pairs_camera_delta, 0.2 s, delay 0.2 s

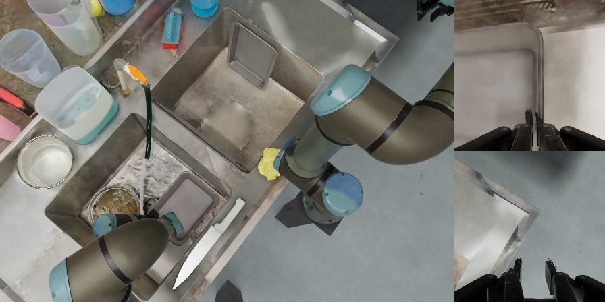R 566 -382 1110, 0 22 98, 99 14 -3, 31. L -266 277 1477, 34 16 93, -60 80 8, 5. Camera 1575, 0 -22 -98

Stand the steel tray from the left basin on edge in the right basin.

R: position x=+0 y=+0 z=+0 grip=+1 | L: position x=-13 y=-17 z=-100 rotation rx=-0.9 ry=-2.7 rz=-3.3 grip=-5
